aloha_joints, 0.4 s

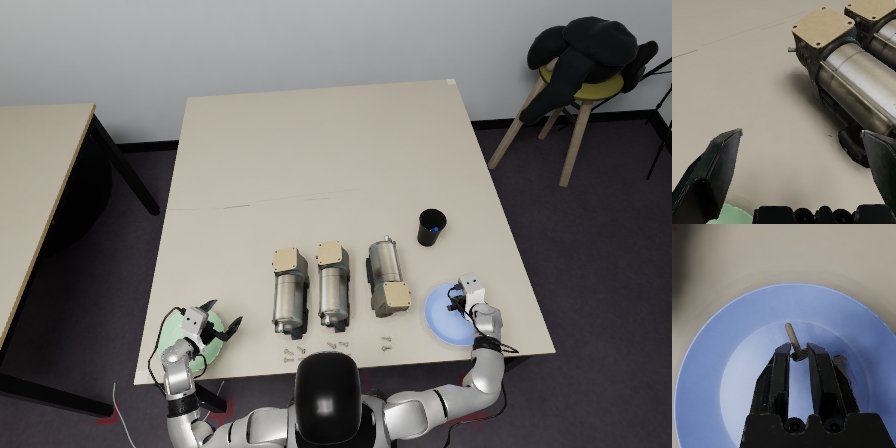R joints -31 -77 26 32 57 30 41, 313 -359 57, 61 17 -77, 26 -97 -1, 10. L joints 3 67 38 -7 -49 37 -53, 290 265 168, 76 -54 -35, -57 -82 2, 81. Camera -86 -8 1174, 52 -2 -85, -7 -100 -2
[0.057, 1.170, 0.664, -0.118, -0.856, 0.648, -0.932, 0.99, -0.542, -1.352, 0.454, 0.563, 0.991, 0.515, 0.722, 0.13]

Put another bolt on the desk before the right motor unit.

[0.057, 1.170, 0.664, -0.118, -0.856, 0.648, -0.932, 1.00, -0.398, -1.491, 0.349, 0.300, 1.177, 0.603, 0.568, 0.00]
